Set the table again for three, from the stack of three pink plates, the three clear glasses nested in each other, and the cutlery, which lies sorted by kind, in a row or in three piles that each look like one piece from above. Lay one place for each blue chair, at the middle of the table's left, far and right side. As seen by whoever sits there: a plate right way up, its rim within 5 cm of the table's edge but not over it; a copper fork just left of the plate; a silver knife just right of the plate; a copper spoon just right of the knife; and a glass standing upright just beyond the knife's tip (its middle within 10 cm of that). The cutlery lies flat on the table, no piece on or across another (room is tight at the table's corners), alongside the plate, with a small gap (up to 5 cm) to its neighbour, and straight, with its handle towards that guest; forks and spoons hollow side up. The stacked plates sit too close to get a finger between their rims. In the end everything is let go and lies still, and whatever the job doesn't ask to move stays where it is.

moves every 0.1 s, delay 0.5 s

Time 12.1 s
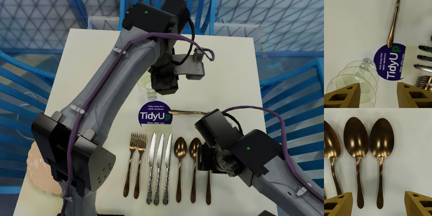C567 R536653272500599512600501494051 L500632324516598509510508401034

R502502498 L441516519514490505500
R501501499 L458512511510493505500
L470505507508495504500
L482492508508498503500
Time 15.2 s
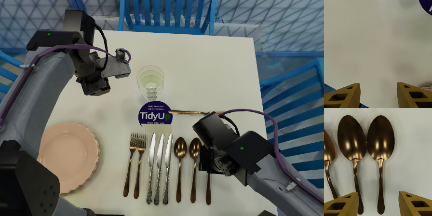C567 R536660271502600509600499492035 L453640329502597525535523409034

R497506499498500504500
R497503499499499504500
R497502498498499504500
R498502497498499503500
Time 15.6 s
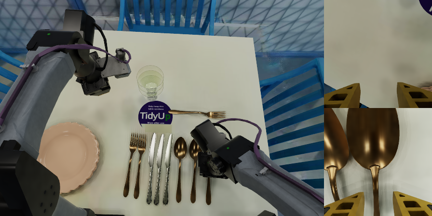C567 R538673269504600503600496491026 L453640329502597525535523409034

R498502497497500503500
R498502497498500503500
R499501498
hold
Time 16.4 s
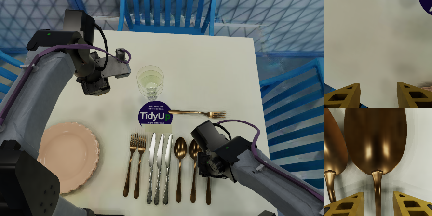C567 R537675269501600501600499491026 L453640329502597525535523409034

R500499501500500500475
R500499501500500500475
R500499501500500500492
hold
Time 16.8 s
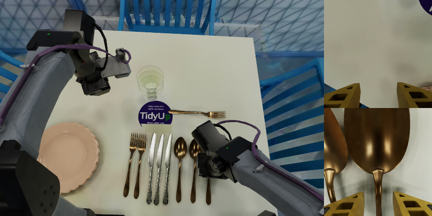C567 R537675268500600501600500492026 L453640329502597525535523409034

hold
hold
R503491495498499498496
R506483490495498496496
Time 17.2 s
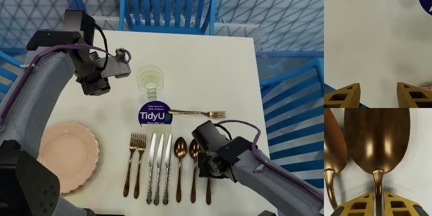C567 R537675268500600501600500492006 L453640329502597525535523409034

R506466495496493496496
R504450504498487498496
R508451533501472499496
R515461553501460497496
R524479566500452494496
R528492570499447491496
R530496571499446490496
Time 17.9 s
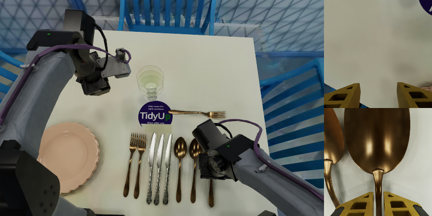C567 R537671268502600498600498495006 L453640329502597525535523409034

R529495574500445491496
R528494575501445491496
R528495573501445492496
R528496571500446492496
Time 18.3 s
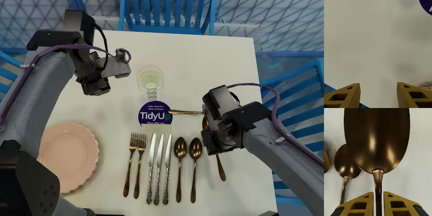C567 R540660287500600503597499526006 L453640329502597525535523409034

R527497569500447493496
R525500569501450494496
R524503568501452495496
R519513560502462496496
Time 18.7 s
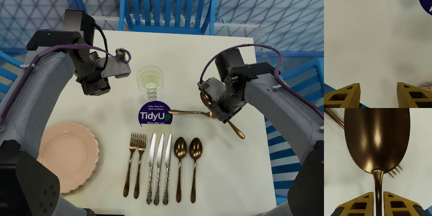C567 R548659314503600508573493568006 L453640329502597525535523409034

R514522552502471497496
R506534530500482499496
R500539519499491500496
R496537506498496501496
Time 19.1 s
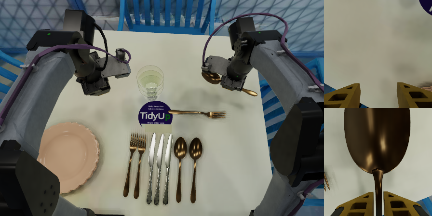C567 R556658341503599516533484593006 L453640329502597525535523409034

R496533503498498502496
R496525502
R496520502
R496516502
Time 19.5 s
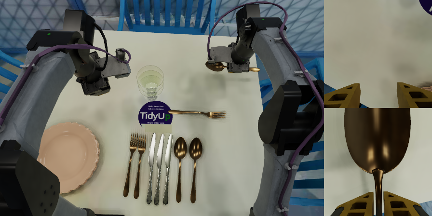C567 R562664357503598520508480598006 L453640329502597525535523409034

R497515501
R497514500
R497514500
R497513499
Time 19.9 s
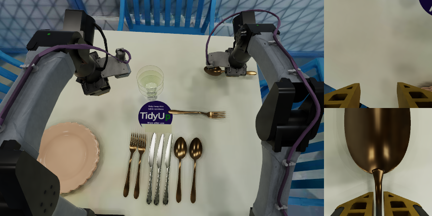C567 R562670357503598518505482598006 L453640329502597525535523409034

R498509499
R498504500
hold
hold
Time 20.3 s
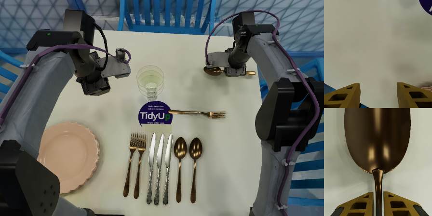C567 R562671358502598518505482598006 L453640329502597525535523409034

hold
hold
hold
hold
